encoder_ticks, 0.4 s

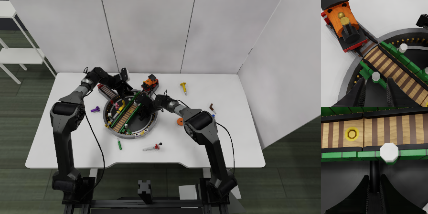R joints 34 131 -89 36 34 -48, 383 48 28, 13 52 -85, 85 -50 -17, 11. L joints -8 128 -102 -44 58 89, 482 112 106, 16 -62 -77, -97 -25 1, 23. Camera -106 -36 939, 51 -2 -86, 1 -100 3
2435,3540,1031,2453,2439,1502,11,1959,3500,889,1551,2710,3060,23

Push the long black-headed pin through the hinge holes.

2435,3540,1031,2453,2439,1502,0,1961,3491,892,1554,2709,3060,24
